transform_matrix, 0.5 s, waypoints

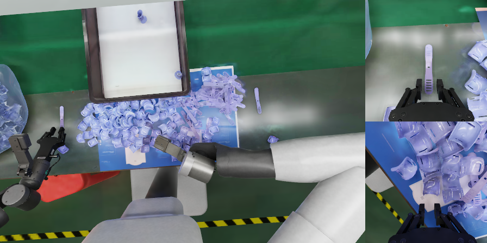R 181 -137 54, -3 -1 -100, 89 -45 -2, 17. L 311 378 31, 77 -4 -64, -6 -100 -1, 26. Camera 305 -104 774, 0 -1 -100, -8 -100 1
right matrix: 0.454 0.890 -0.029 0.181 0.891 -0.455 -0.006 -0.137 -0.018 -0.024 -1.000 0.054; gripper: 0.017
left matrix: 0.641 -0.063 0.765 0.311 -0.046 -0.998 -0.044 0.378 0.766 -0.007 -0.642 0.031; gripper: 0.026

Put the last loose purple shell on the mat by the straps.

right matrix: 0.485 0.875 0.000 0.179 0.875 -0.485 0.006 -0.118 0.005 -0.003 -1.000 0.022; gripper: 0.000
left matrix: 0.626 -0.082 0.775 0.285 -0.043 -0.997 -0.071 0.379 0.779 0.011 -0.627 0.130; gripper: 0.027
